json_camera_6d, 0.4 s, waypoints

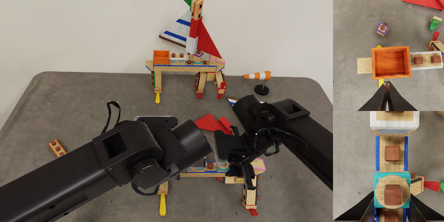R 168 157 605, -26 62 74, -1 -77 64, 31. L -5 120 502, 8 21 97, 100 0 -8, 0. Camera 716, 1 -65 -76
{"right": {"position": [0.168, 0.157, 0.605], "rotation": [-0.966, -0.159, -0.205, -0.010, -0.765, 0.643], "gripper": 0.031}, "left": {"position": [-0.005, 0.120, 0.502], "rotation": [0.013, -0.978, 0.207, 0.997, -0.004, -0.082], "gripper": 0.000}}

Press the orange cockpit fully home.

{"right": {"position": [0.168, 0.157, 0.605], "rotation": [-0.966, -0.159, -0.205, -0.011, -0.765, 0.644], "gripper": 0.000}, "left": {"position": [-0.005, 0.112, 0.510], "rotation": [-0.023, -0.961, 0.276, 0.996, -0.044, -0.072], "gripper": 0.000}}
